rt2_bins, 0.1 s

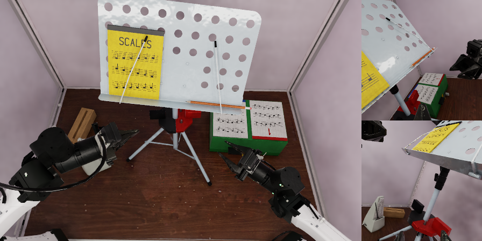R 238 -145 381, 50 83 25, 75 -55 36, 37. L 219 102 507, 44 -90 -1, -85 -42 -33, 0. Camera -123 -12 1113, 53 0 -85, 1 -100 1

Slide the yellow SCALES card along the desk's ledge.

0 128 131 146 140 133 119 157 133 116 142 121 125 146 255
